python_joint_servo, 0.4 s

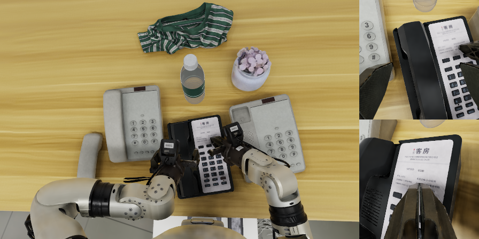R joints -3 -8 11 -15 32 65 5, 266 -30 55, 48 56 -67, 38 -82 -42, 0. L joints -39 48 -85 -40 -92 -6 79, 230 55 105, 63 -15 -76, -9 -99 12, 75. Camera 151 -9 700, 26 11 -96, 2 -99 -11
right.servo_j([-0.054, -0.147, 0.193, -0.265, 0.565, 1.127, 0.082])
right.gripper.move(0.000)
left.servo_j([-0.676, 0.841, -1.488, -0.694, -1.605, -0.100, 1.382])
left.gripper.move(0.075)

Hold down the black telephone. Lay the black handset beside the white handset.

right.servo_j([-0.025, -0.166, 0.225, -0.219, 0.534, 1.036, 0.115])
left.servo_j([-0.617, 0.774, -1.518, -0.518, -1.590, -0.118, 1.259])
left.gripper.move(0.034)
